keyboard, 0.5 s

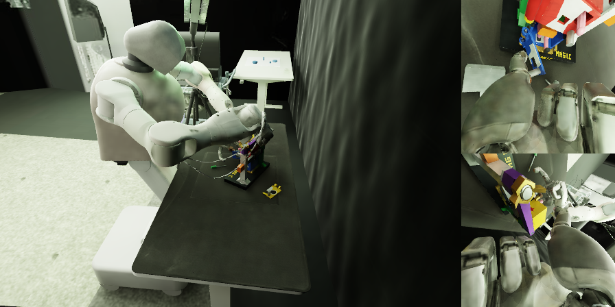R 95 584 1059, -31 82 49, -95 -29 -12, 94, tips -67 -41 197, -71 -153 196, -28 -79 96, -7 -84 89, 10 -90 78. L 12 753 1185, 50 47 -73, -86 17 -48, 92, tips -56 43 197, -57 151 197, -25 77 97, -6 79 93, 13 85 83. Camera 816, 0 53 85, 100 0 0

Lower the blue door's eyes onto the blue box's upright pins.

L> f2 s13 z3
